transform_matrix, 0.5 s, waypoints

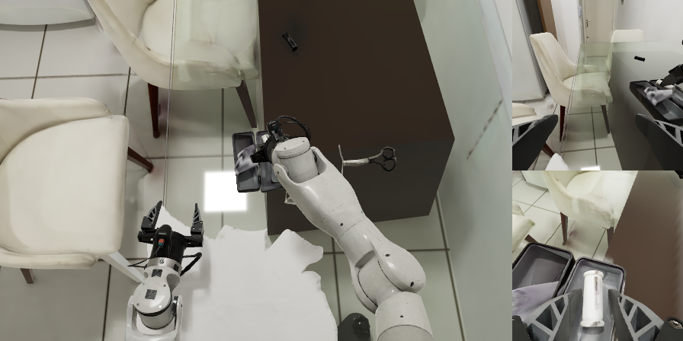R 653 -15 32, 61 24 -76, 36 -93 0, 30. L 452 214 106, 95 -12 -29, -13 -99 0, 82. Camera 72 13 1181, 40 1 -92, -3 -100 -2
right matrix: 0.707 0.362 0.607 0.653 0.273 -0.932 0.237 -0.015 0.652 -0.002 -0.758 0.032; gripper: 0.030
left matrix: 0.283 -0.126 0.951 0.452 -0.040 -0.992 -0.120 0.214 0.958 -0.004 -0.286 0.106; gripper: 0.082

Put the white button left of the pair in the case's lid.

right matrix: 0.718 0.437 0.542 0.607 0.357 -0.899 0.252 0.006 0.597 0.012 -0.802 0.079; gripper: 0.019
left matrix: 0.443 -0.482 0.756 0.450 -0.261 -0.876 -0.406 0.227 0.858 -0.017 -0.514 0.109
